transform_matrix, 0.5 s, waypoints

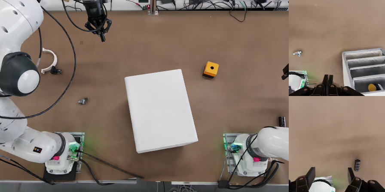R 307 -665 270, -19 3 -98, -15 -99 0, 64. L 488 252 354, -47 -9 -88, 11 -99 4, 1. Camera -43 38 1056, 32 2 -95, 0 -100 -2
right matrix: 0.970 -0.153 -0.190 0.307 -0.150 -0.988 0.032 -0.665 -0.192 -0.003 -0.981 0.270; gripper: 0.064
left matrix: 0.875 0.114 -0.470 0.488 0.083 -0.993 -0.088 0.252 -0.477 0.038 -0.878 0.354; gripper: 0.001

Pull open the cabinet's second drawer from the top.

right matrix: 0.967 -0.161 -0.197 0.238 -0.157 -0.987 0.033 -0.698 -0.199 -0.001 -0.980 0.219; gripper: 0.063
left matrix: 0.785 0.182 -0.592 0.469 0.118 -0.982 -0.145 0.162 -0.608 0.044 -0.792 0.331
